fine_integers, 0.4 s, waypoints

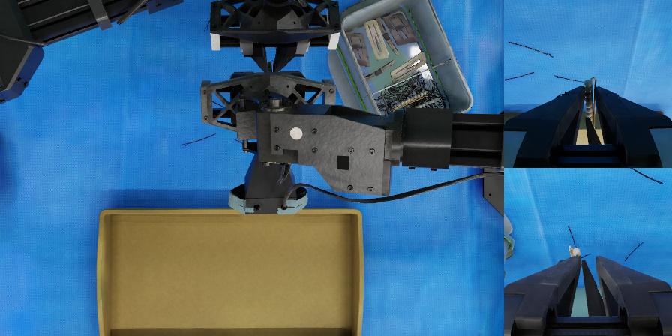R 106 -27 120, 34 1 -94, -2 100 1, 8. L 143 -38 102, -34 -1 -94, 1 -100 0, 7. Camera 3 0 699, 0 -2 -100, 0 -100 2
10644,-2748,11953,-193,27960,144,815,14328,-3819,10210,30885,159,-5488,727

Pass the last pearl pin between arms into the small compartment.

10630,-2800,12041,-202,27946,173,3200,14263,-3795,10163,30858,122,-5500,0
